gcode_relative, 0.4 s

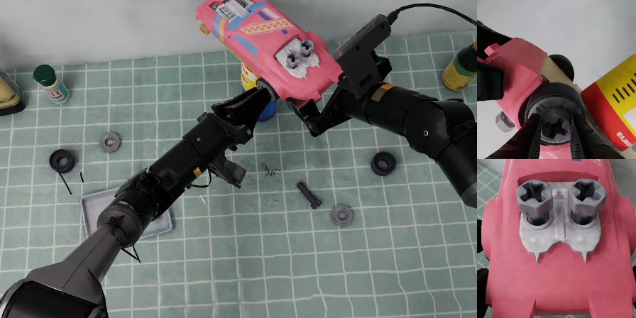R 432 -102 250, 60 46 -65, 61 -79 0, 92. L 428 -12 228, 61 -79 0, 51 40 -76, 19. Camera 91 49 953, 32 -3 -95, -10 -100 0

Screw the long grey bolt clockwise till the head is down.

T1 G91 G1 X0.0 Y0.0 Z0.0 A0.0 B0.0 C0.0 S81.5
T2 G91 G1 X-0.6 Y0.1 Z0.3 A1.7 B-1.5 C-0.7 S41.6
